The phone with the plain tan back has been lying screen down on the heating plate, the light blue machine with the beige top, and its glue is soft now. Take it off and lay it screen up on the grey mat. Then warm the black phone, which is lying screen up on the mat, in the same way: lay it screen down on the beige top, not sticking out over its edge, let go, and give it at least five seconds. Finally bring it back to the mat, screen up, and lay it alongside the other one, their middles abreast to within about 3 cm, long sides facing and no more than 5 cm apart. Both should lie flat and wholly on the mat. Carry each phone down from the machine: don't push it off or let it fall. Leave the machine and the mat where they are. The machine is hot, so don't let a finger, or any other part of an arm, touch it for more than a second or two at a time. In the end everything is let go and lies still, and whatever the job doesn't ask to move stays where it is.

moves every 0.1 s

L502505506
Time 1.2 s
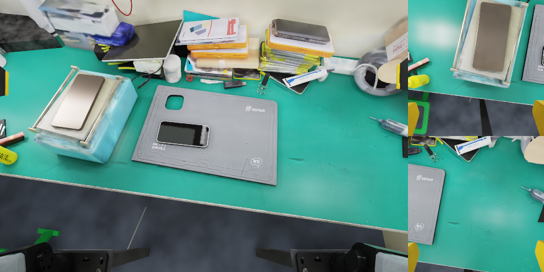C564 R585561308500588548600499502093 L410564306500590544600500500093

L504510512499501500500
L509522529498502500500
L513532545498503501500
L516541556498503501500
L515544560499503502500
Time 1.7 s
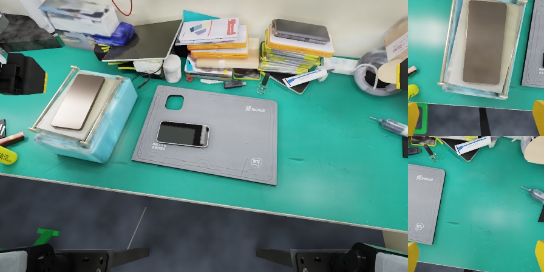C564 R585561308500588548600499502093 L415576317503593537600499495093

L513543559500503502500
L513543557500504502500
L510540547499504502500
L508538538499505502500
L505526525500504502500
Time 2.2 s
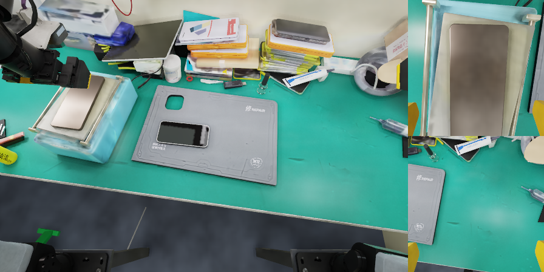C564 R585561308500588548600499502093 L419595334504595530599500489093

L503518516500504502500
L502510509501504502500
L502506505501503502500
L502505503500503501500
L502504503
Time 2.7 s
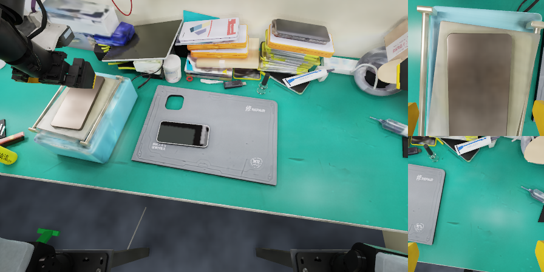C564 R585561308500588548600499502093 L419597336503595531599500488093

L502503503
L502503503
L502503502
L502502502
hold
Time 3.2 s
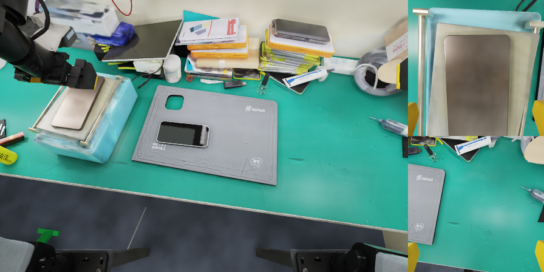C564 R585561308500588548600499502093 L420598337504595531599501486093

hold
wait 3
L500508501497500500500
L501517501495500500500
L501522501493500500500
L501522501493500500500
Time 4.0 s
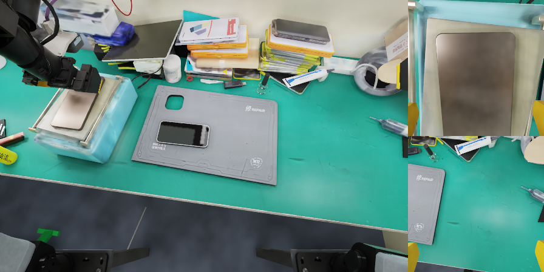C564 R585561308500588548600499502093 L420604337504597525599500485093

L500516501495500500500
L500512500496500500500
L500507500
L500506500498500500500
L500506500
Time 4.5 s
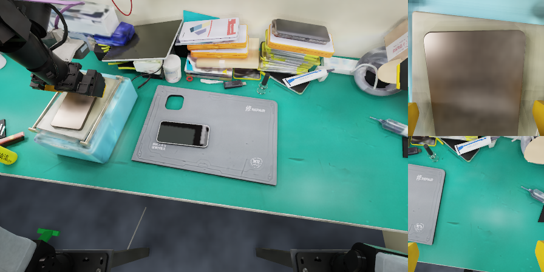C564 R585561308500588548600499502093 L420608338504598521599499485093

L500507499497500500500
L500505499
L500502498
hold
L500499499
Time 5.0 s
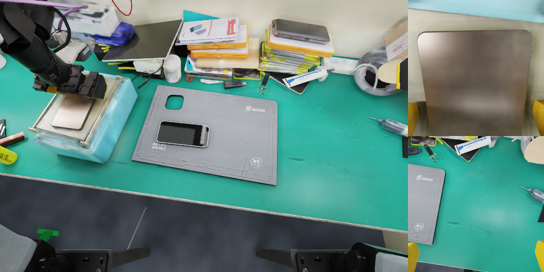C564 R585561308500588548600499502093 L420610338504598519599499485093

L500499498
L500499498
L500499498
L500499499
L500499498
L500499498
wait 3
L500498500500500500468
L500498500500500500468
L500498500500500500484
L499498500501500501486
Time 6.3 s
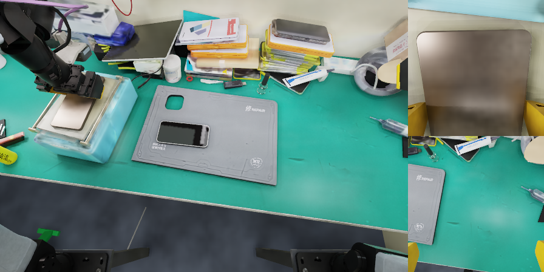C564 R585561308500588548600499502093 L420610338504598519599499485076

L499498501501500501485
L499499500501500500485
R493501500500500502500 L501489500503500500490
R487502501501500505500 L503480500506500500490
R468506502502499511500 L517467497510499492490
R452508504504498518500 L531453494514499483490
R433507505507497526500 L547446489516499473490
R423503506509497531500 L560449484515500465490
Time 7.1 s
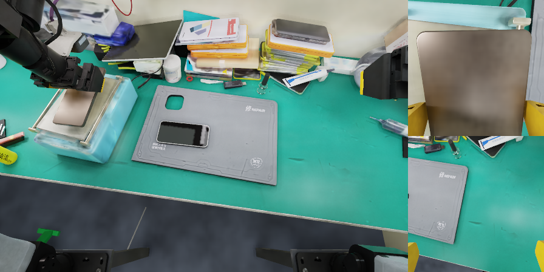C564 R574567309488588546599511505093 L425602337511596526599493485076

R419501508510497535500 L572459481511502460490
R419499511509497538500 L579465484509503457490
R422497513508497539500 L585464486508503456490
R424493514508496540500 L588459487508503454490
R427489513507495540500 L590454487506503453490
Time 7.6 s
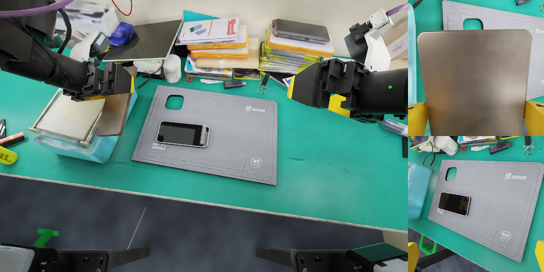C564 R542576310450573547585552511093 L454594327552580529585451482076

R429485512506493541500 L589451486505504452490
R435482511504492540500 L584450487502504452490
R439480509503491540500 L579449487500504452490
R446479508500491538500 L568448489498503454490
R450481506498490537500 L559447490498503456490
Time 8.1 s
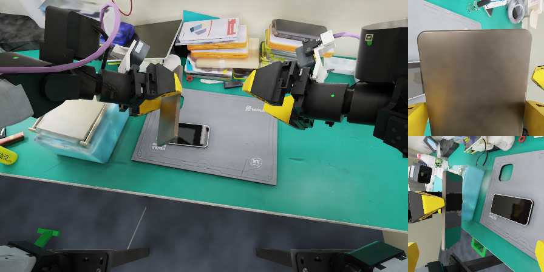C564 R520579313421546541555583513093 L483590321582552524556418490076

R458480505496490535500 L547446492498503459490
R464479502495490534500 L539447492498503461490
R471477500495491531500 L530451493498503463490
R476477498495491529500 L523457492498503465490
R482477496496492525500 L516463493499504470490
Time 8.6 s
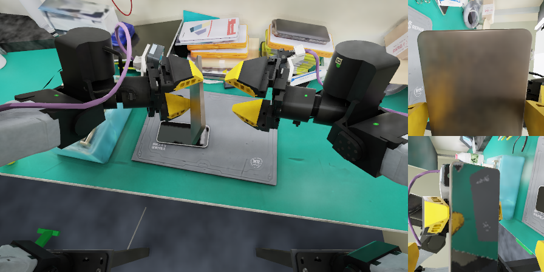C564 R510579315408521533523597503093 L496583320594523525523403503076

R487478496497493522500 L511468493500504474490
R491479494498493518500 L506469493502504479490
R493482494499494515500 L504472491504504483490
R494485494500495511500 L502475490506505487490
R496489494500496508500 L502479490507505490490
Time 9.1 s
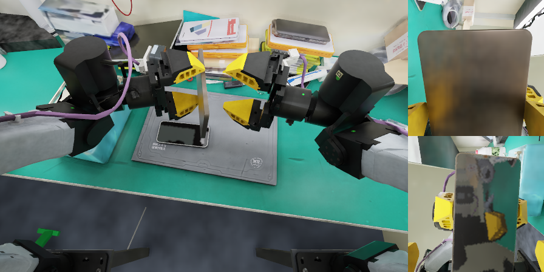C564 R507576315405505530505600498093 L498579321596509526507401509076

R496491495501496505500 L501483490507505492490
R496494495501496503500 L501486489507505494490
R497497495501496502500 L501488489507505494490
R497497495502497502500 L501488491507504495490
R497498496502497501500 L500486494507503496490
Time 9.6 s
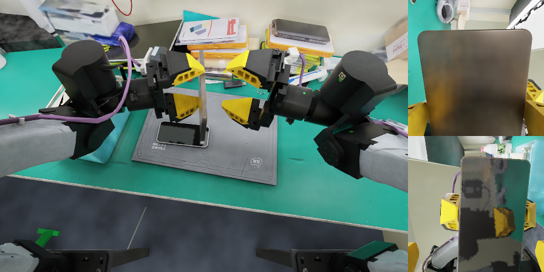C564 R507574314404502527501600498093 L498578319597505523504400508076

R498499497 L500487497506502496490
R499500498 L500490499505500497490
L499493500504500498490
L499497501
hold
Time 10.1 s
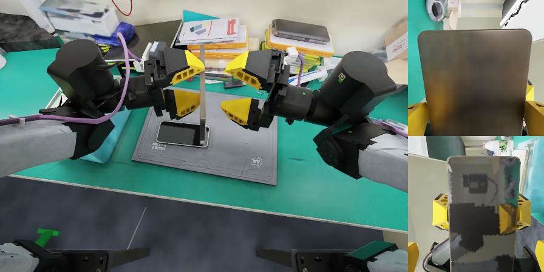C564 R507574314403501526501600499093 L498575318598501522500400502076

hold
L499501502
L499501502
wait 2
R494502497499499500500
R488504493497497500500
R484504491497497500500
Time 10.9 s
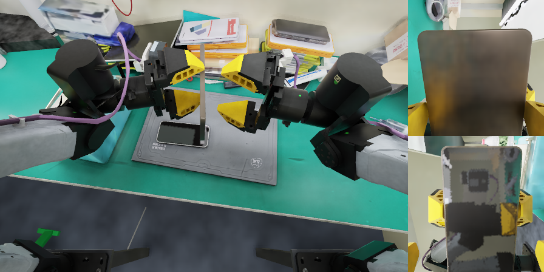C564 R504574311403502522501600498093 L498575318598501522500400502076

R484503492497498500500
R488501495
R492500500498503500500
R495500504498504500500
R496500505498505500500
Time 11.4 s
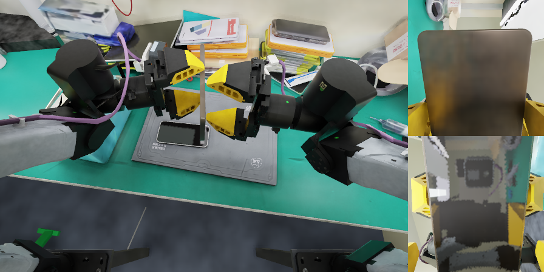C564 R499575307402502517502600498093 L498575318598501521500400502076

R496500505498505500500
R495500504498505500500
R495500504498505500500
R495500504498505500500
R497500506498505500500
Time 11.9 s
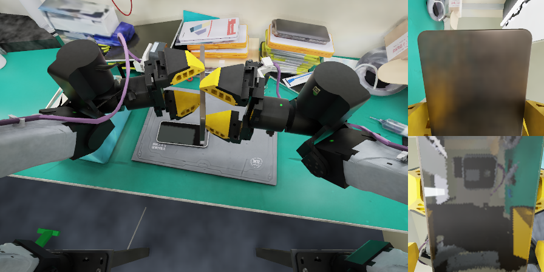C564 R496575306402502517502600498093 L498575318598501521501400503076

R499500507498505500500
R501500508498505500500
R501500508498505500500
R501500507498504500500
R501500507498504500500
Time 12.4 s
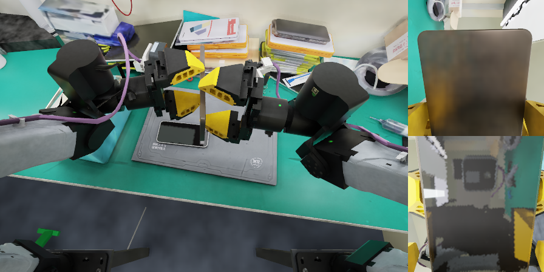C564 R496575306402502519502600498093 L498575318598501521501400503076

R501500506498503500500
R501500504
R501500503
hold
hold
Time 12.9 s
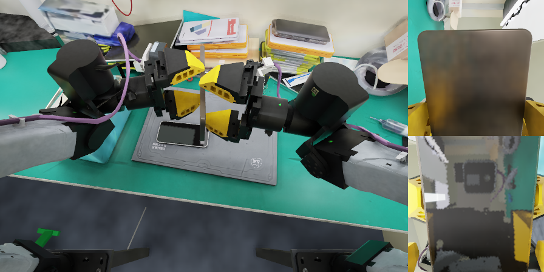C564 R496575307402502521501600496093 L498575318598501521501400503076

hold
hold
hold
R500498501
R500498501
R500498501501500501468
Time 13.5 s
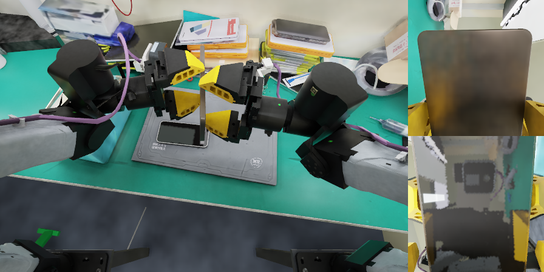C564 R496575307402503521502600495093 L498575318598501521501400503076

R500498500501500501468
R500498500501500501484
R500497500501500501486
R500497500501500501486
R500497500501500501486
R500497500 L500499500500500500517
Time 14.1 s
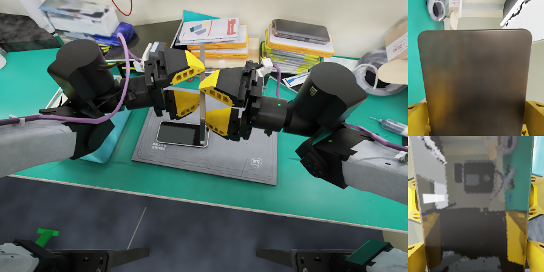C564 R496576307402503521502600495076 L498575318598501522501400503078

R500497500 L500499500500500500517
R500497499 L500500500500500500513
R500495499 L500503499
R500495499 L500503499
R501495499 L500503499
R504500501504501498490 L497503499
R507505502505501496490 L496503499
R514519504507502489490 L490503498
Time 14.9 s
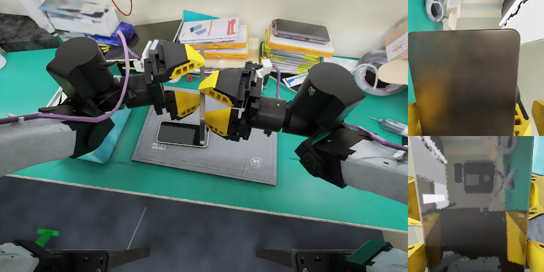C564 R496577308402504521503600496076 L498574319598501522500400502092

R522532507509503482490 L483503498
R530548510509505474490 L470502496499497502500
R535561511507507467490 L460501493499494504500
R532561507508506464490 L453499486498489508500
R531555505508506463490 L450501483496486511500
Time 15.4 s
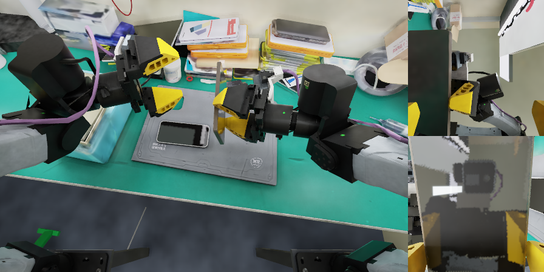C564 R507595313411532531534594502076 L486571319595502531503400499092

R528547505507506463490 L447507483494484513500
R528541506506507463490 L445516485491482514500
R525537505504507463490 L451524488488483513500
R523536504501507462490 L457528488487485511500
R519536500497506462490 L469529490487490509500
